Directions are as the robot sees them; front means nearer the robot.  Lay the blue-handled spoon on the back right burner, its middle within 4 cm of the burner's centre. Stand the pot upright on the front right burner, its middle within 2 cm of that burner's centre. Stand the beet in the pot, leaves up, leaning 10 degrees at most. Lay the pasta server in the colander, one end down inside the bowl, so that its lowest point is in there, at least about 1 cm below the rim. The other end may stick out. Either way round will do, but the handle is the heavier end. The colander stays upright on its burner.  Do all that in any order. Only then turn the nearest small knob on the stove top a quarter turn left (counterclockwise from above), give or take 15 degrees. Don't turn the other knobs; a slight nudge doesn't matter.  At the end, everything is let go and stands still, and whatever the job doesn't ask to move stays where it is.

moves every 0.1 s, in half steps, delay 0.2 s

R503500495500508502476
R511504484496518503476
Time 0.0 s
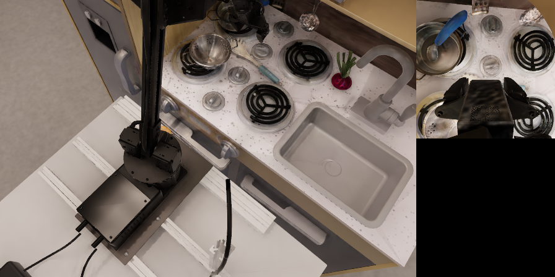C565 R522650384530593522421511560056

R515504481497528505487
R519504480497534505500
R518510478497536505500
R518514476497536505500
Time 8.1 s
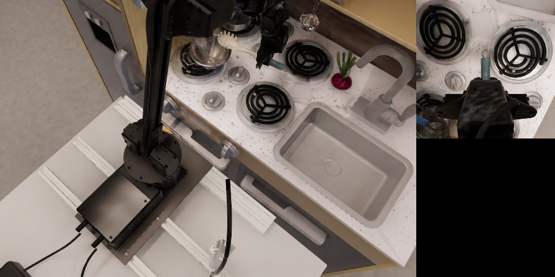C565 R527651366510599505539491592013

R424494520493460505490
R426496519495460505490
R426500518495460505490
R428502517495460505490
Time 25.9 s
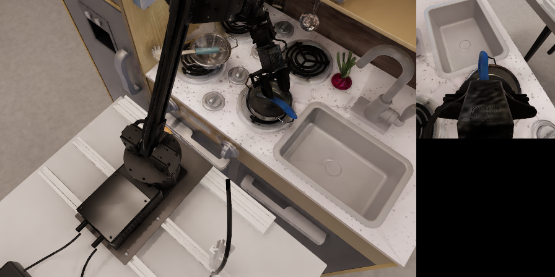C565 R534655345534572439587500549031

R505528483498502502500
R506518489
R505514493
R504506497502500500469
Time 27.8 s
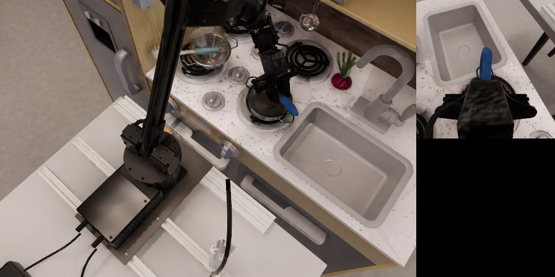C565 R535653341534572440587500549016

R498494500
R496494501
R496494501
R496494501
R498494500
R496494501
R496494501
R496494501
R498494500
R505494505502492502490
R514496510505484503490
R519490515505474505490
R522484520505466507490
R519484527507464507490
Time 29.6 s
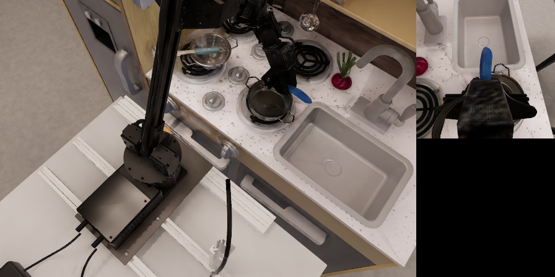C565 R540651347545578456567504574016

R522490541509464504490
R522496541507464505490
R519502539507464505490
R515512538505466507490
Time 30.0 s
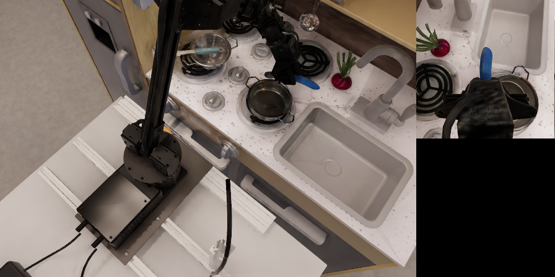C565 R543652354550582472545503589016

R515516538505468507490
R517516540507466507490
R515518540509466506490
R517518540509466504490
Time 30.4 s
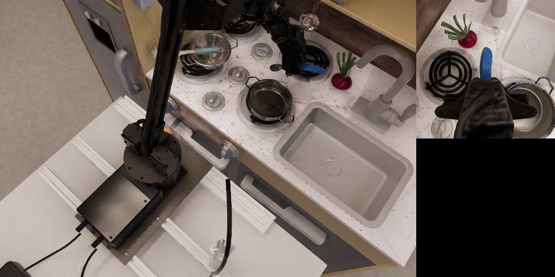C565 R547653362552585490519500598016

R519520539509466503490
R522520543508468501490
R519518539508470501490
R513510528506480501490
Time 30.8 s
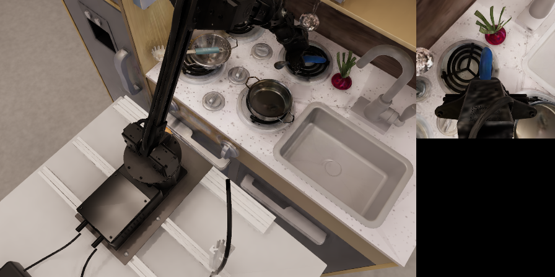C565 R550658370550586508493496600016

R514504522504486499490
R515500526504486497490
R511498526506488497490
R510498523504490497490
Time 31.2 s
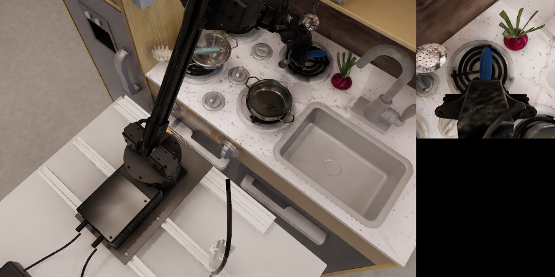C565 R552661375547586517477493597016

R509494517504492497490
R506500511
R504504509
R505506507504502499490
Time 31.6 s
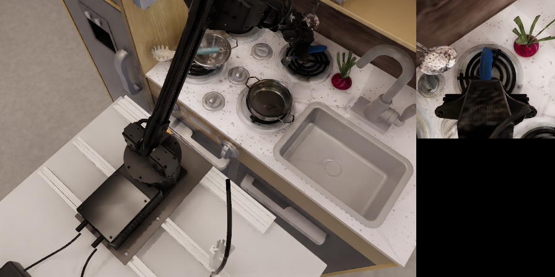C565 R553662379547586521471492595016

R505506507
R505500507
R505494507
R503494506
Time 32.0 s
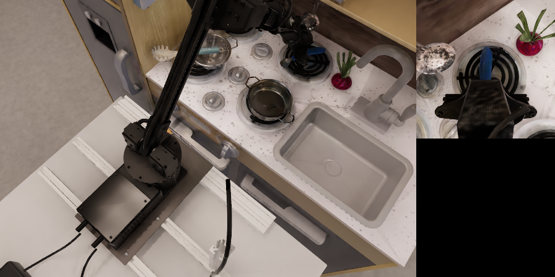C565 R553664379547586522471492595016

R503496504
R503496504
R503494506
R503494504
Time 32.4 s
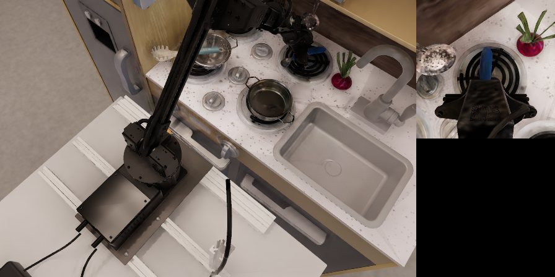C565 R554664379547585522471491595016

R503496504
R503494504
R503494506
R503494506
R503494504
R503494504
R503494506502500498518
R503494506502500498518
R503494504502500498513
R503494504
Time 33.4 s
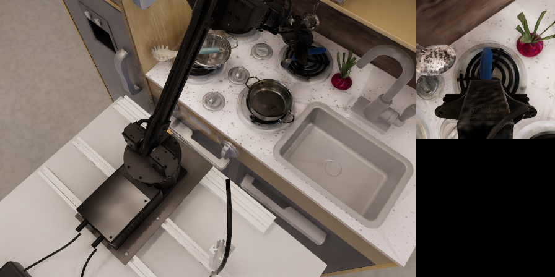C565 R554664379547585522471491595025

R493478497498498500500
R486458492496496501500
R489450494498500498500
R491450497501504494500
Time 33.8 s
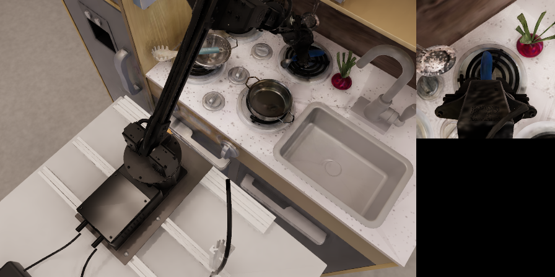C565 R553664379547586522471492595032

R507458495501508482500
R518468489497510472500
R520474484494512469521
R520472484496514466521
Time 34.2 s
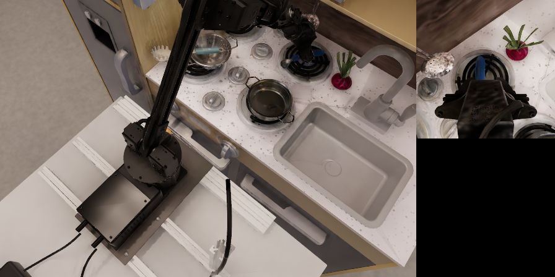C565 R555657376555582518476496597032

R517488481496512466511
R514508477494510467500
R517518472496508468500
R519520472499506470500
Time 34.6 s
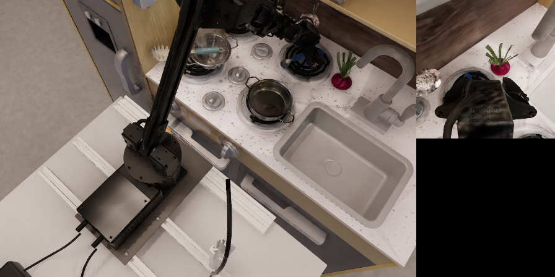C565 R560653371575566509486502599052

R513514479498504480500
R512512486501504484500
R517506491504502479500
R516510489503502481500
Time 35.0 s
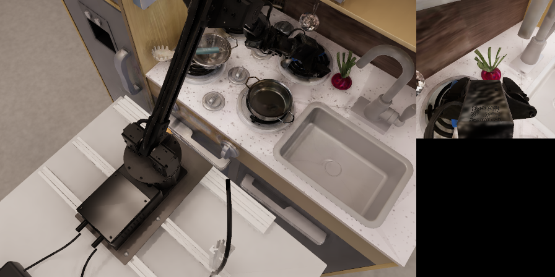C565 R563656368586551506491504599052

R514510487503502485500
R509504492503502491500
R510500498501502494500
R513494504502502489500
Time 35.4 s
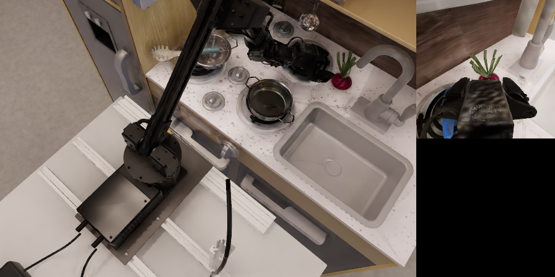C565 R565658366591541506492502600052

R517494505506502489500
R518492507506500489500
R511490504503500491500
R506492501
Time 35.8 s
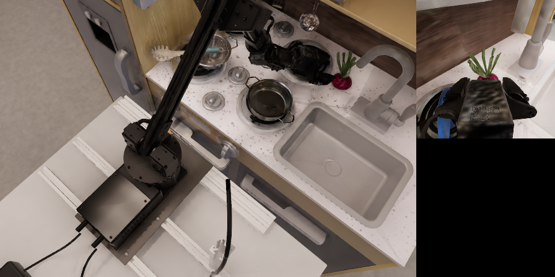C565 R567659366593537506493501600052

R504492501
R505492503
R505490503
R505490503
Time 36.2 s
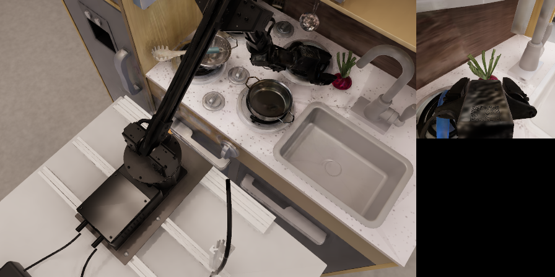C565 R567659366593535507493501600052

R505490503
R505490503
R505490503
R505490503
R502492502
R502496502
R502496502
hold
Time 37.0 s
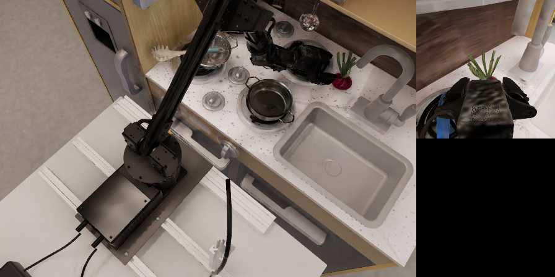C565 R568659366594534506493500600052

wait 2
R513504502498500502500
R527512503496498503500
R535516500496498503500
R538522495492498501500
R534518498
R528518499
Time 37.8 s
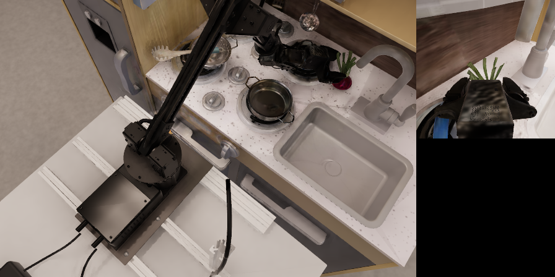C565 R574659367594533506493500600052

R520516498
R514514498
R506510499498498502460
R502508500498498502460
